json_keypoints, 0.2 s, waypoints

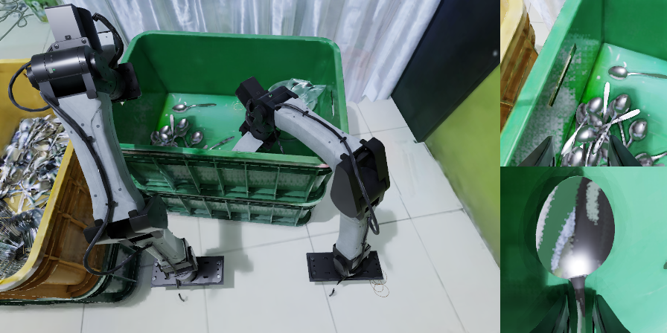R 345 21 257, 24 19 -95, 53 80 29, 18. L 333 313 504, 64 16 -75, 24 -97 0, 35. Camera -120 33 941, 48 0 -87, -3 -100 -2
{"right": {"points": [316.2, -1.9, 370.9, 335.1, 5.6, 251.1, 355.1, 35.6, 262.1]}, "left": {"points": [256.3, 293.8, 594.6, 339.3, 286.3, 504.0, 326.0, 339.8, 504.1]}}

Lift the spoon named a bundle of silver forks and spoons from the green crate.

{"right": {"points": [320.1, 0.8, 361.6, 339.2, 10.4, 242.6, 354.9, 33.7, 250.6]}, "left": {"points": [256.0, 293.6, 594.4, 339.1, 285.7, 503.7, 325.6, 340.1, 503.9]}}
